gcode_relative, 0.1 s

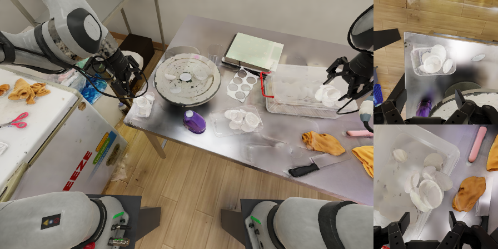R 444 -537 185, 0 -1 -100, -94 -35 1, 75. L 473 211 158, -5 -27 -96, 98 -18 0, 89. Camera 52 -16 688, 44 3 -90, 3 -100 -2

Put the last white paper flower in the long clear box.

T1 G91 G1 X0.6 Y-4.1 Z0.5 A0.0 B0.0 C0.4 S74.8
T2 G91 G1 X0.0 Y0.0 Z0.0 A0.0 B0.0 C0.0 S89.6
